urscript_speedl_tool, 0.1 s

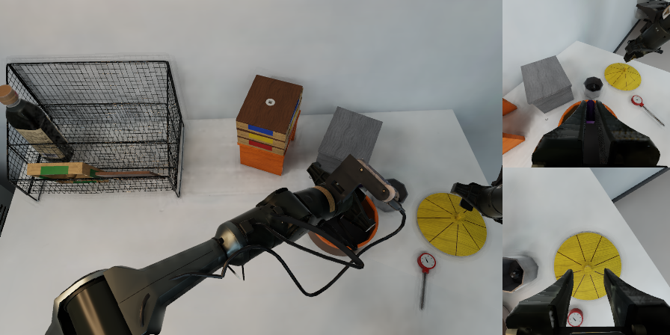R 476 680 301, 17 93 32, 89 0 -46, 40. L 199 580 292, 67 57 47, 58 0 -82, 10. Camera 792, 0 87 50, 100 0 0

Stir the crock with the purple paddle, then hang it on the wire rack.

speedl(in_tool([0.000, 0.000, 0.000, 0.00, 0.00, 0.00]), a=5) # right
rq_move(153) # right
speedl(in_tool([-0.041, -0.031, 0.030, 0.06, 0.00, -0.02]), a=5) # left
rq_move(255) # left
